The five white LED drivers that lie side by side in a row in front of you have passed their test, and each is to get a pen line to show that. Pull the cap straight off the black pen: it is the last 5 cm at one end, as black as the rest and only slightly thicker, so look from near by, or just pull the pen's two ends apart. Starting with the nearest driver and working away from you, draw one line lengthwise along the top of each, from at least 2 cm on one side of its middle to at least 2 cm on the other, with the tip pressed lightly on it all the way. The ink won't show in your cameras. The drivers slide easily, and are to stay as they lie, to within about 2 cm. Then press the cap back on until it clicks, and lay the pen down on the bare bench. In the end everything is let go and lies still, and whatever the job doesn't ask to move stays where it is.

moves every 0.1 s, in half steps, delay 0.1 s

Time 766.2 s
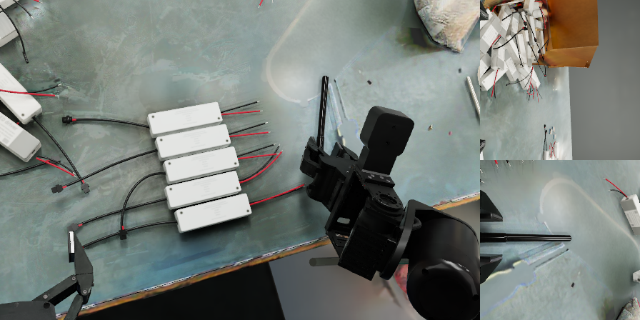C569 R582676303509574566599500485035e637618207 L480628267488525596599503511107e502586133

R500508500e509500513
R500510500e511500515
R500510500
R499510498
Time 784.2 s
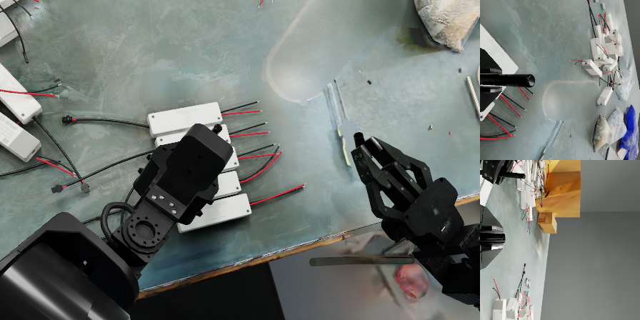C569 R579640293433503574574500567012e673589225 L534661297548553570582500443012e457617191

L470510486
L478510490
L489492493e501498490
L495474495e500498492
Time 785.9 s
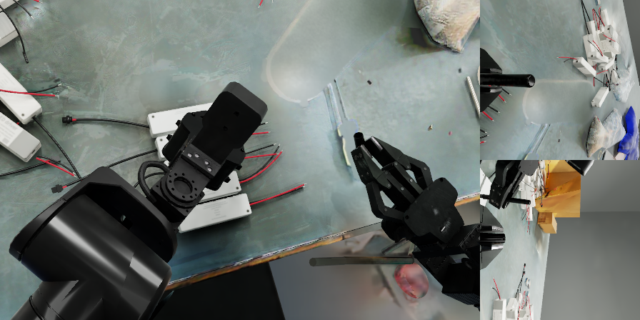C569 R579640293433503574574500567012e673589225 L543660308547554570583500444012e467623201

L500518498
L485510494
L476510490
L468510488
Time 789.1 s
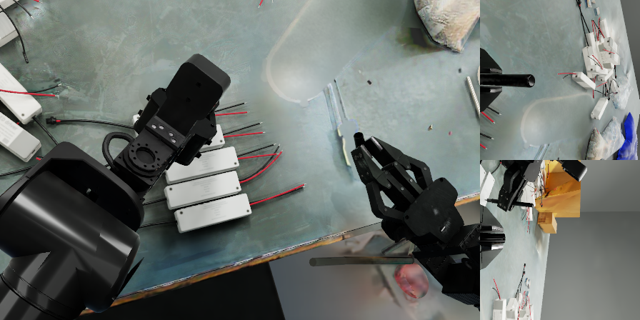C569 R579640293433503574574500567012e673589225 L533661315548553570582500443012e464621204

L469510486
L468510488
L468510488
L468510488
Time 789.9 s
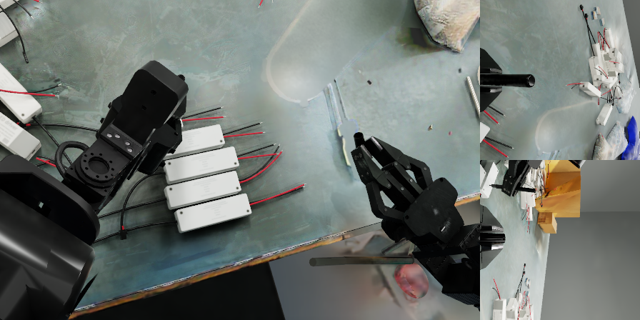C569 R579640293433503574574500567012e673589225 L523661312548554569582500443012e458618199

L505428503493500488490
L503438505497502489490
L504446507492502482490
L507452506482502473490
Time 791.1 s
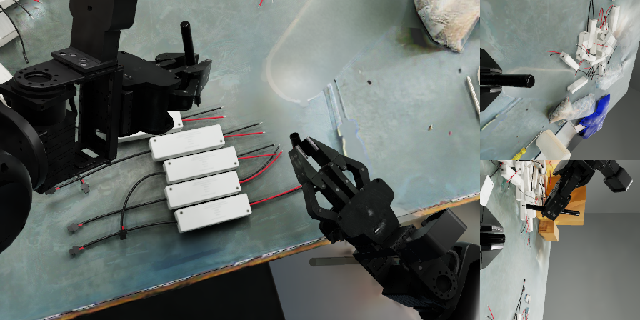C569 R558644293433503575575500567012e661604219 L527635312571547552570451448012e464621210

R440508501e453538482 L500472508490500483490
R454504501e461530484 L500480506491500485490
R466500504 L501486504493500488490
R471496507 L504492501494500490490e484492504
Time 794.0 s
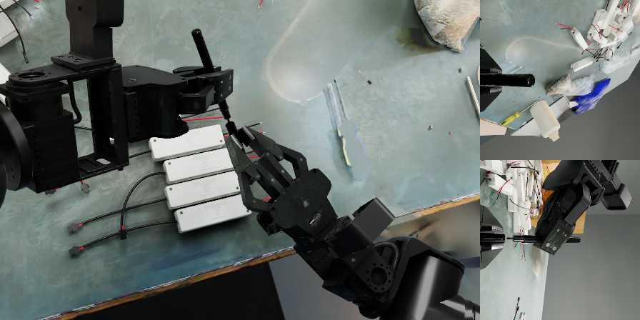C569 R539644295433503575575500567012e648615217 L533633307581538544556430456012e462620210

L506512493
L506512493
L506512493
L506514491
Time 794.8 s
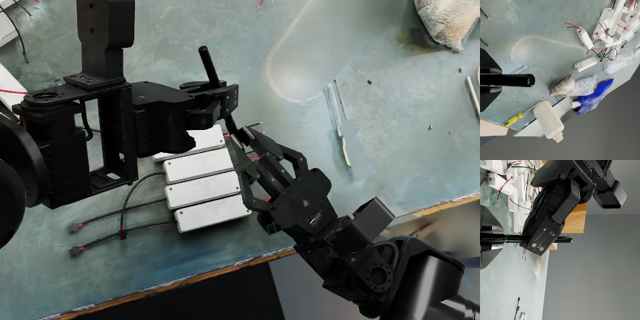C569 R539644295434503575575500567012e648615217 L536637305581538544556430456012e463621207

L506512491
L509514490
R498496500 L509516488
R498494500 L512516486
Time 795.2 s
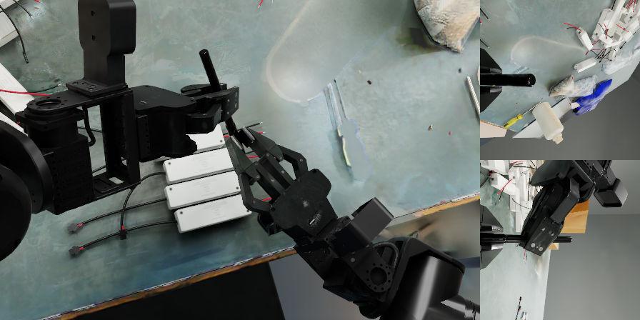C569 R540645295434504575575500566012e648615217 L536638304581537545557431456012e463621205

R498492500 L513518483
R496490501 L515520483
R496488501 L515522481
R496486501 L516522479
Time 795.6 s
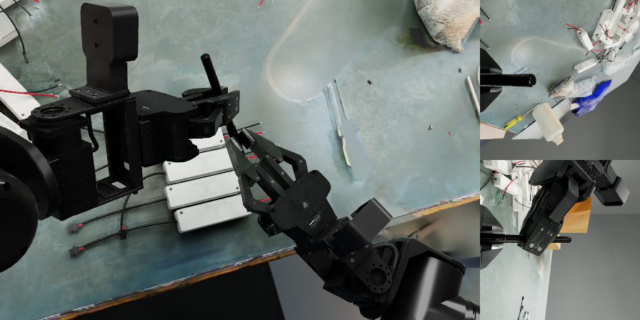C569 R540646295434505575575500566012e648615217 L537639304580537546557431456012e463621204

R496486501 L500500500500500500490
R496484501 L500500500
R495484503 L500502498
R496486501 L499504496
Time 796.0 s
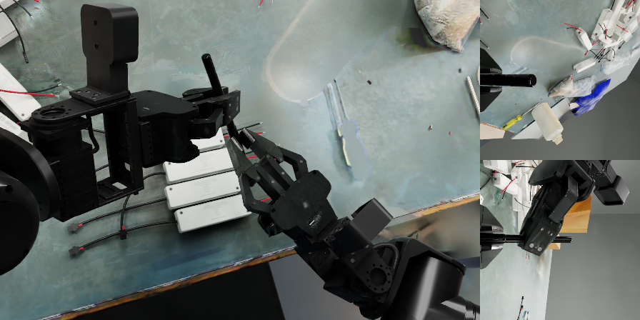C569 R540646295434505575575500566012e648615217 L537639304580537547557431455012e463621204

R496486501 L499504496
R496490501 L493496502
R496492501 L489490510
R498494501 L490494508
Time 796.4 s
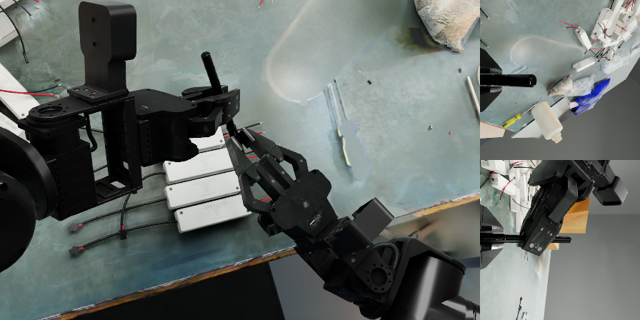C569 R539645295434504575575500567012e648615217 L536638304581536546557431455012e463621204

L495500505
L495504505
L495504505
L495504503
L495504503
L495504503
L495504505
L495504503
L495502503
L495502503
R506510493 L489490510
R512520486 L483480516
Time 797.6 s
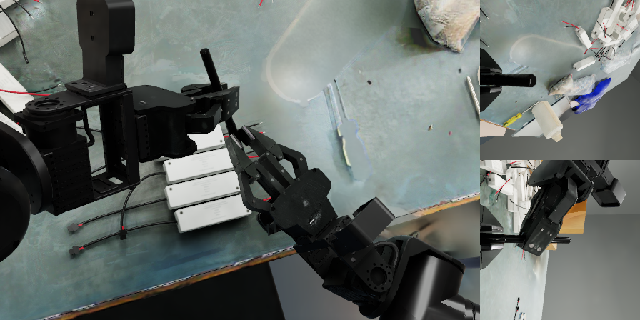C569 R539644295433503574575500567012e648615217 L536637304581537545556430455012e463621206

R517528482 L477472527
R519540480 L470466536504494501490
R528526480 L474472529505498505490
R539524483 L480478524508500508490
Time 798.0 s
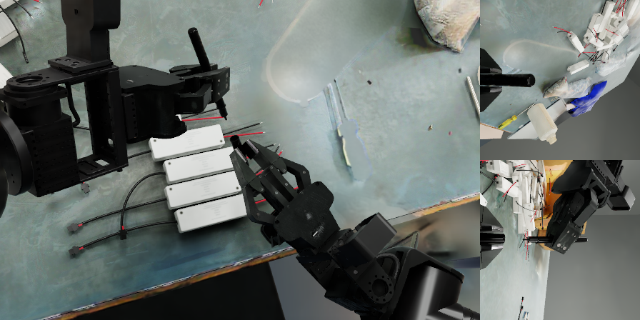C569 R542648291433502574574501567012e649614216 L532633309580538547558432456012e461620209

R559510496 L488494515513500516490
R570492507 L495512505514500518490
R575480513 L505518497512502517490
R575480513 L505524495512502517490
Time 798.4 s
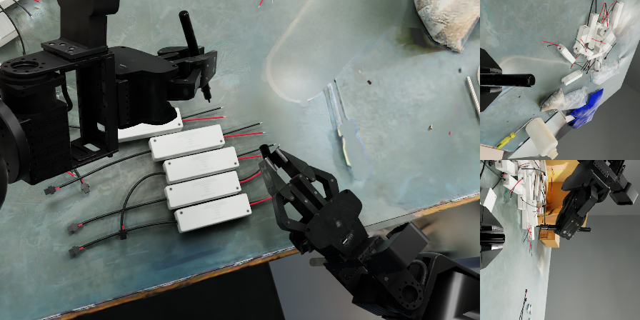C569 R553648290433502574574501567012e656609216 L528633313574543551567443452012e459618211

R575480513 L505524495514502518490
R573480512e543452503 L506524491512502517490
R546492507e523472498 L506528491515502522490
R517500504 L505534495518500527490
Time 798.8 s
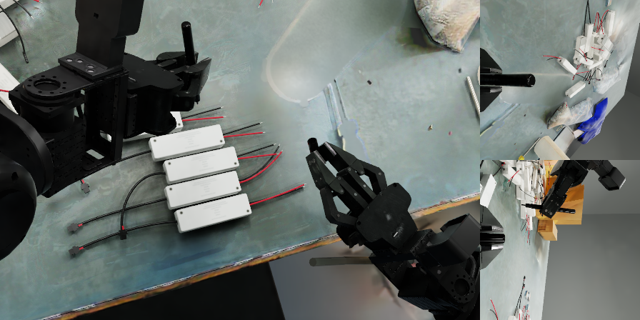C569 R566643292433502574574500567012e665600218 L527638313567548557575459447012e458617208

R505502503 L508538494518502527490
R503502505 L508538492518502527490
R505504505 L506544491518502527490
R505504505 L509546490514502524490
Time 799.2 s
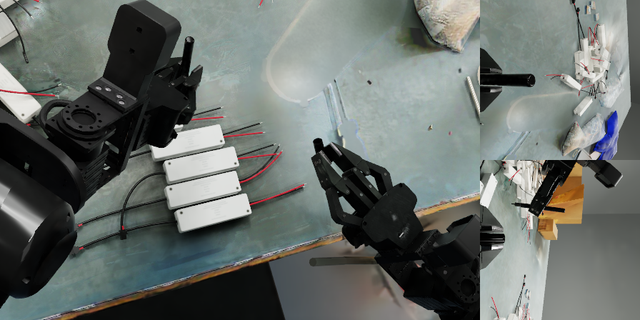C569 R567643292433503574574500567012e666599218 L526646314554553565582484445012e456617206

R503502505 L509536490509502515490
L508530492504502507490
L505528495
L506526493500500502490
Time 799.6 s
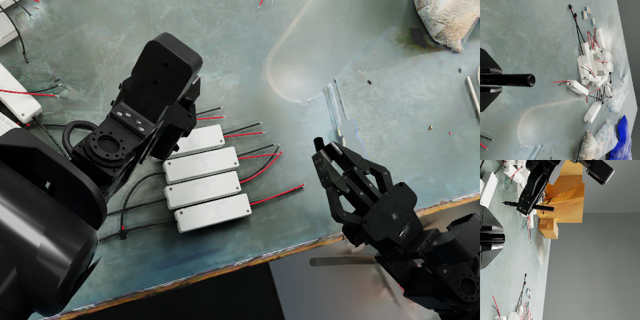C569 R567643292433503574574500567012e666599218 L526653314549553569583497444012e456617204

L505520495501500502490
L507518496
L508518494500502502490
L506516493
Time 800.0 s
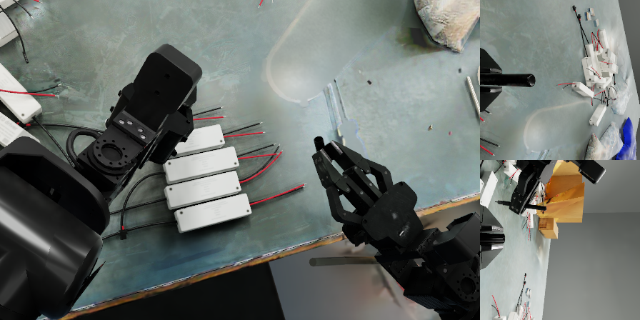C569 R567643292433503574574500567012e666599218 L525657314547554570583500444012e456617203

L507514496502502500490
L507510498
L508508494
L507500496
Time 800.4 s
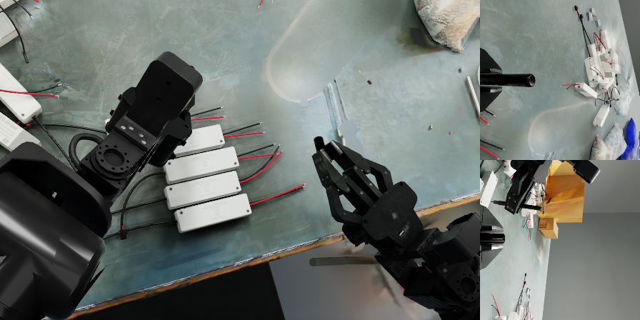C569 R567643292433503574574500567012e666599218 L525659314546554571583502444012e457617203

L507500496
L507500496
L507500496
L505500495
L505498497
hold
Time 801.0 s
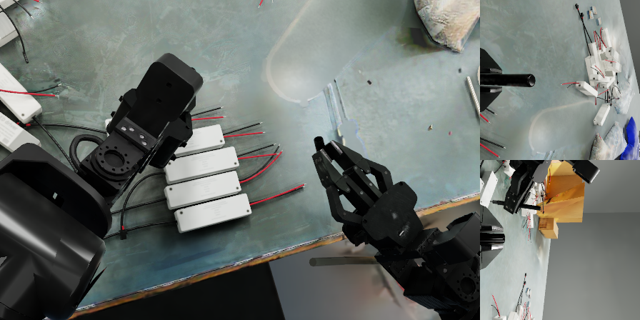C569 R567643292433503574574500567012e666599218 L526659314547554570583501444012e457617203

hold
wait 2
L500506500
L500510500
L498512500
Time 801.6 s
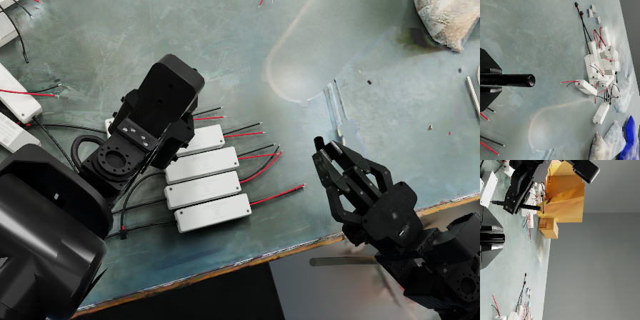C569 R567643292433503574574500567012e666599218 L526659313547554570583501444012e457617203

L498510500
L500508500
L500508500
L498508501
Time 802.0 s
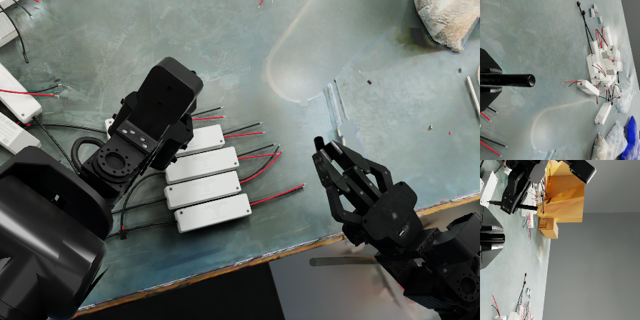C569 R567643292433503574574500567012e666599218 L526661313547554570583501444012e457617203

L498508501
L498508500
L500500500
hold
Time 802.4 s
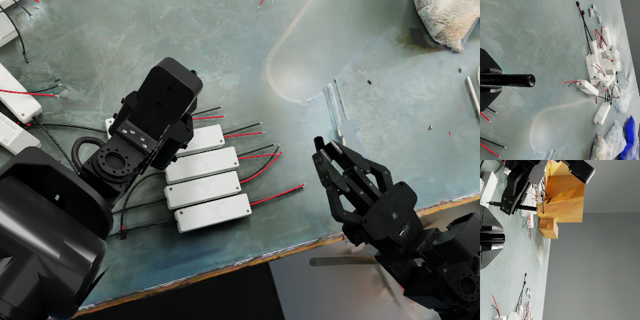C569 R567643292433503574574500567012e666599218 L527661314548553570582501443012e457618203

hold
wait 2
L496504501
L492506500
L484506496
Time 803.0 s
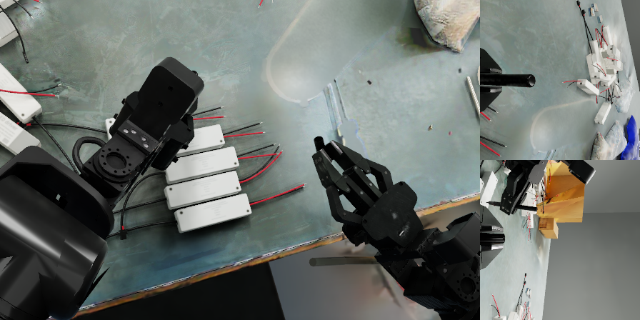C569 R567643292433503574574500567012e666599218 L527661314548553570582501443012e457617203

L477504492
L473504491
L473504491
L473506491
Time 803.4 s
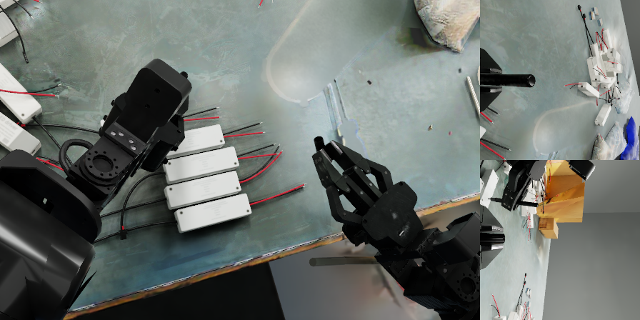C569 R567643292433503574574500567012e666599218 L523661313548553570583501444012e455616201

L473506491
L474506489
L474504489
L474504489
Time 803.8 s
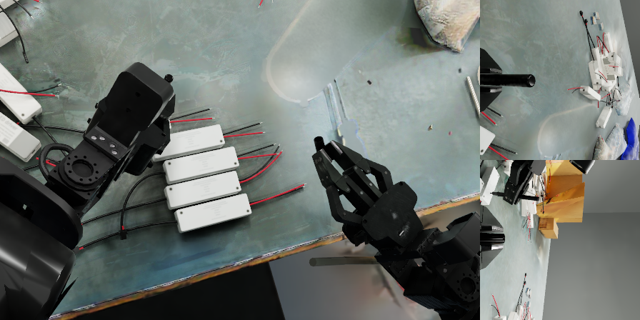C569 R567643292433503574574500567012e666599218 L519661311548553570583501444012e452614199

L473506491
L473506491
L473506491
L473506491
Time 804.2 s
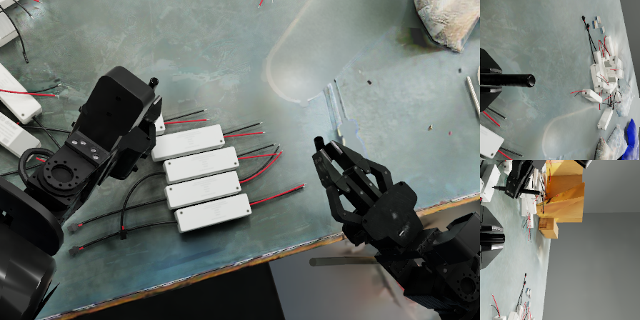C569 R567643292433503574574500567012e666599218 L515661310548553570582501443012e450612197

L473506491
L471506491
L471506491
L481488493
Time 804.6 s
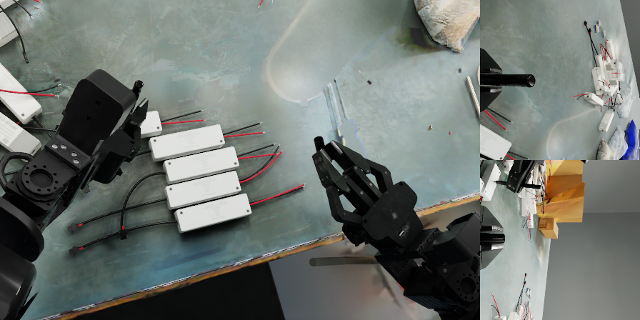C569 R567643292433503574574500567012e666599218 L510661309548553570582501443012e448610195

L491470496
L502442500499500496490
L507428506496502491490
L502444509e499500504
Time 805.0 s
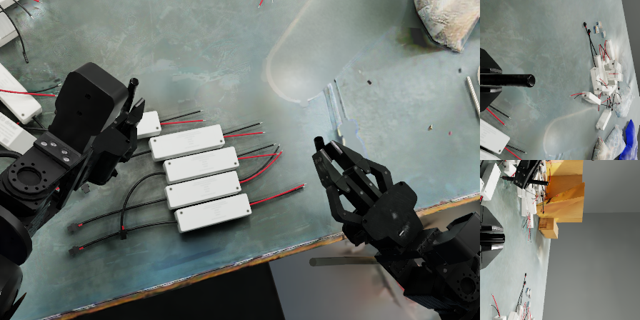C569 R567643292433503574574500567012e666599218 L510655307549554568582497443012e445608195

L510456511495500488490e509510513
L527460507484500475490
L530452514482502473490
L524450518484502473490
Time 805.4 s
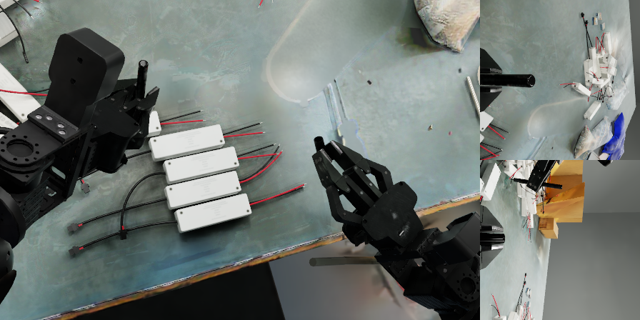C569 R567643292433503574574500567012e666599218 L514646308557554563580481444012e447609198

L524454518484502475490
L524456518482502475490
R471504501 L520460518485500478490
R440508501 L515466516488500481490
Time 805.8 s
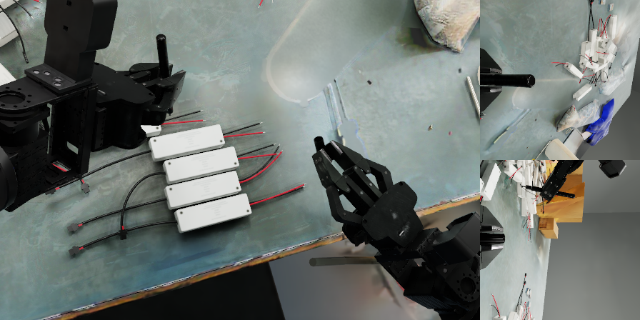C569 R567644293433503574575500567012e665600218 L520638309568550554573458446012e450612205

R428504498 L515472512488500483490
R428502500 L515472514488500483490
R432502501 L513472514490500483490
R440502501 L509476513491498485490
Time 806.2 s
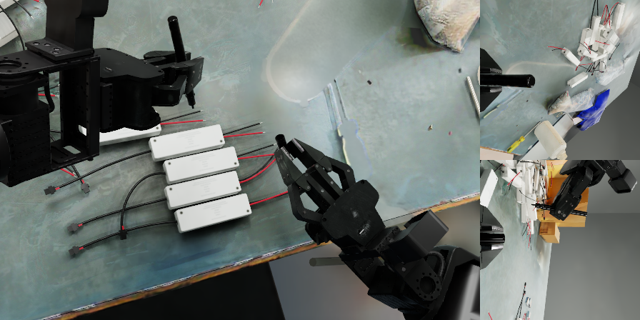C569 R554646293434504575575500566012e657607216 L525632311575545548566444450012e453614211

R454502501 L508482510492498490490
R464498503 L509490504494500492490
R470494505 L508494502496500493490
R474490504e480512491 L508496502496500493490
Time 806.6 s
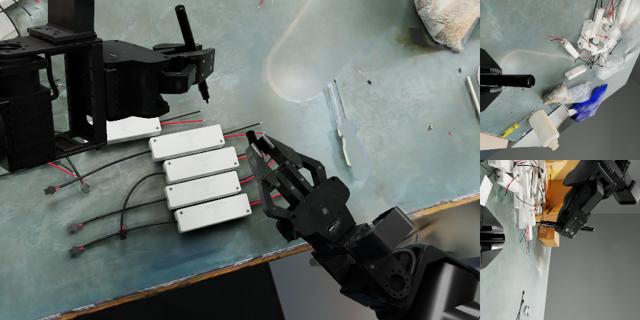C569 R545646294434504575575500566012e651612216 L527629312578542546561436453012e455615214

R477490502e482510491 L506496501497500495490
R483492504 L506498501497500495490
R485494502 L506498501
R483492502 L504498501497498497490
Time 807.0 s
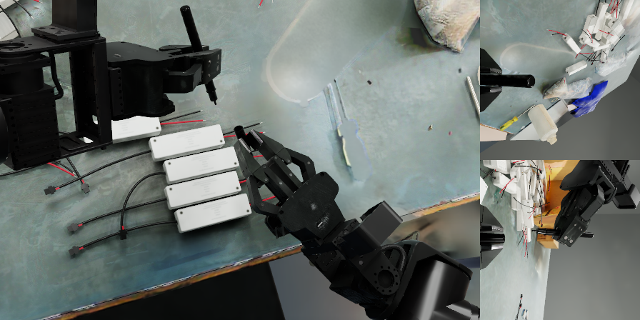C569 R542645295434504575575500566012e649614215 L529629311580540544559433455012e457616215

R483492502 L506496500497500495490
R485492500
R492494500
R496496499
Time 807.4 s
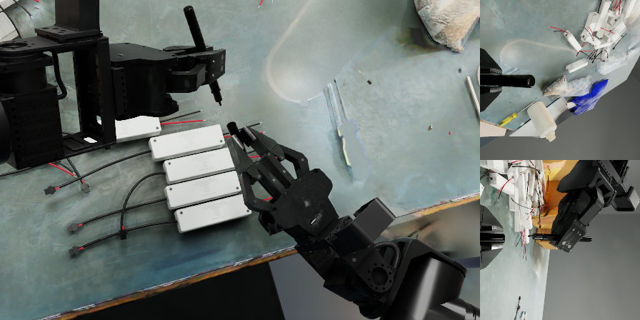C569 R540645295434503575575500566012e647615215 L530628311581539544557431456012e457616215

R496496499
R496498499
R497498497
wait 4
R484508506487494495490 L482500499507498512490
R470516511473488491490 L464502497516498525490
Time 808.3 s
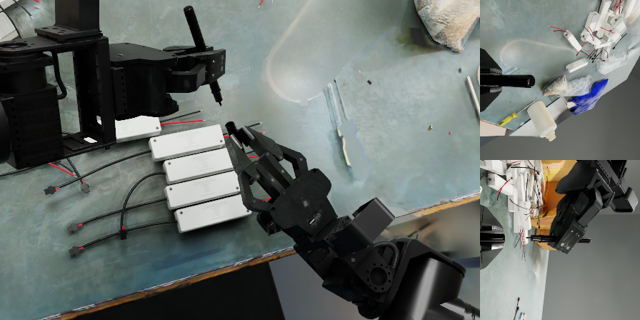C569 R538645295433505574574501567012e647616216 L529628311581540544558432455012e457616214

R467510516471488491490 L454500495522498528490
R468512519474488489490 L457500491520498528490
R466510520474486489490 L459502490520498528490
R465508522474488489490 L459502492520498528490
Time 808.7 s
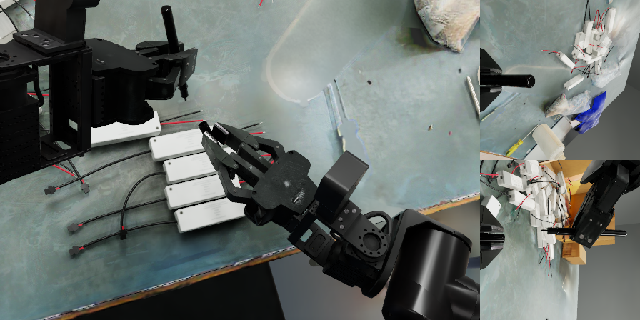C569 R532650297428526564568511573012e646617220 L520629311571548552571452448012e451612210

R465506524474488489490 L459502490519498530490
R464508522474486489490 L459502492519498530490
R465506524474488489490 L459502490520500528490
R465506526473488491490 L459502490520500528490
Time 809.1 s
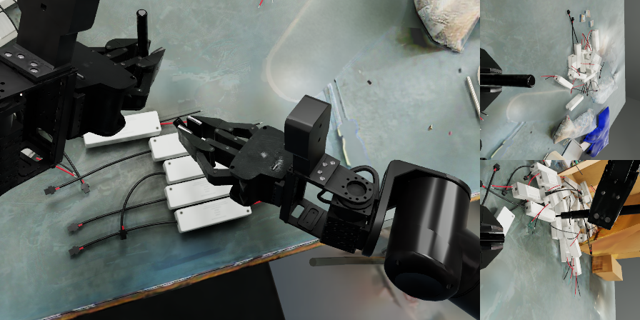C569 R525655299425546548562521576012e640621230 L511629311559553561579476444012e445608204

R465508526473488491490 L460504488520500528490
R466514527474488489490 L462504488518498527490
R466516527474488489490 L480506489508500517490
R470518528476490490490 L498504493
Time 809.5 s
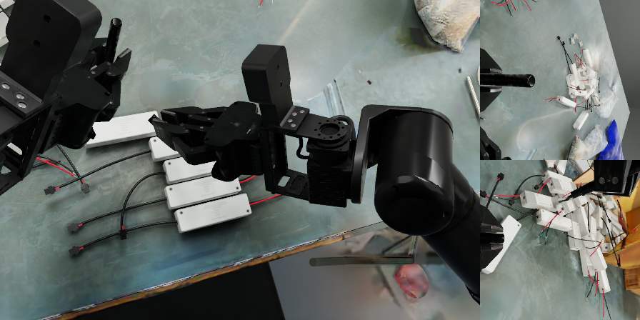C569 R517658302426560529556533576012e629625241 L503629310548554569583499444012e440602198

R478512521485494494490 L501502496
R486514515493498496490 L501502496
R492520506493498496490
R495520503494498499490
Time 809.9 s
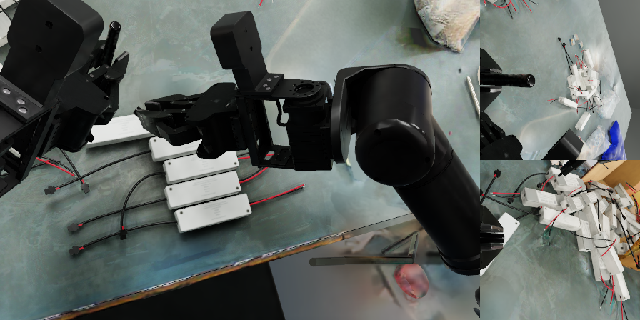C569 R514662305427566520555538574012e621625249 L503629309548554569582500443012e439601197

R495516503496498499490e505494522
R497516503497498497490e506492524
R500516506497498497490
R499514504
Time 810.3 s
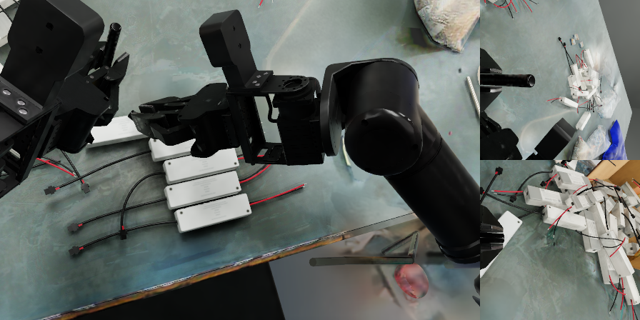C569 R512665305428567517554540574012e620625252 L503629309548554569582500443012e439601197

R498514501497498497490
R500510502
hold
hold
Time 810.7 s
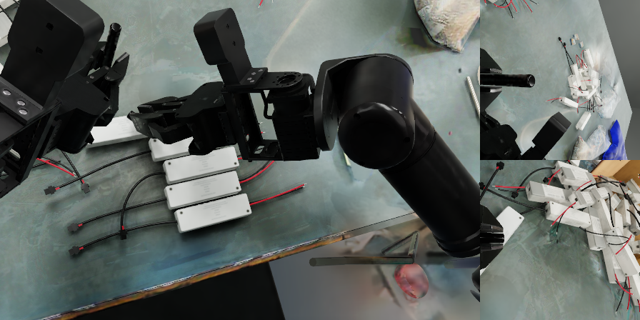C569 R512668306429568515554540574012e619624254 L503629309548554569582500443012e439601197

hold
R500506500
R500510500
R500510500
R502508500
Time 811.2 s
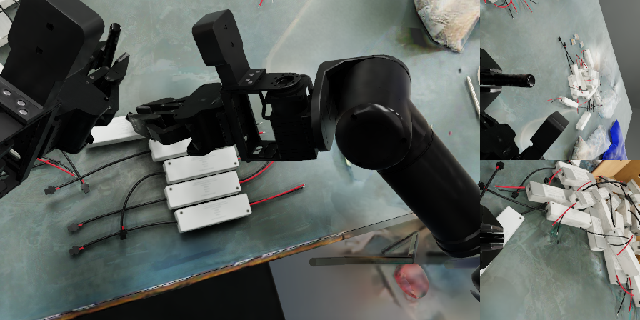C569 R512668305428568514554541574012e619624254 L503629309548554569582500443012e439601197

R502508500
R502510500e514494510
R504510501e515494512
R505510503
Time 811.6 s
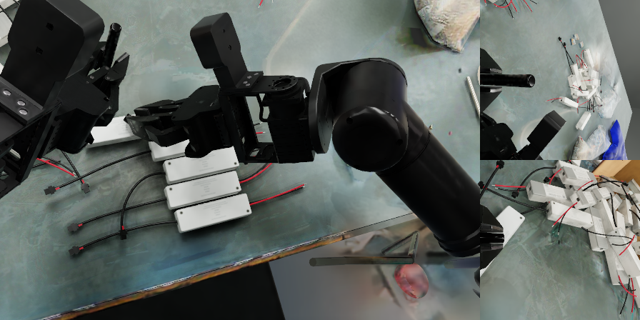C569 R511670305428568514554541574012e620624255 L503629309548554569582500443012e439601197

R503508503
R504510501
R504512501
R506514501
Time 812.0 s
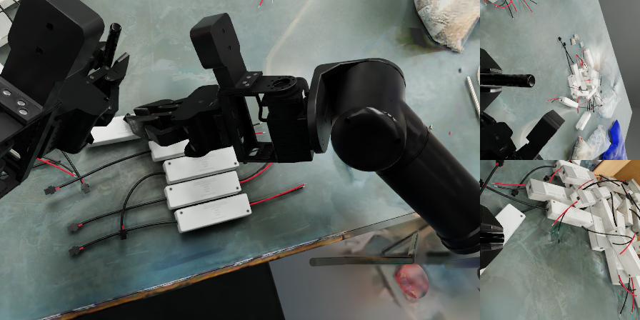C569 R511670306427567515553541574012e621624256 L503629309548554569582500443012e439601197

R500500500500500500490
R500500500
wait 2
R502506500
R502510500
R508508502
